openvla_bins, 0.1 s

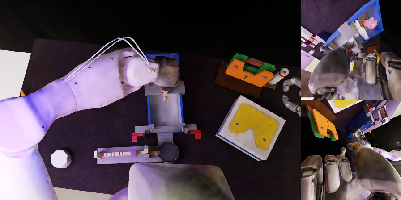R 402 -21 805, -52 -9 85, -20 98 -2, 12, tips -53 -84 193, -46 -100 192, -28 -77 100, -9 -79 93, 10 -87 83. L 51 -66 905, -1 -5 100, 97 -22 0, 25, tips -48 79 196, -48 113 196, -23 75 103, -3 77 97, 16 85 87. Camera 1045, 0 -29 -96

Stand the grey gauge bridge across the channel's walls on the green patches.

128 128 128 128 128 128 38 128 128 128 128 128 128 128 128 128 128 128 128 128 128 128 127 129 128 128 128 128 118 127 127 128 128 129 128 128 128 128 128 128 128 128 128 128
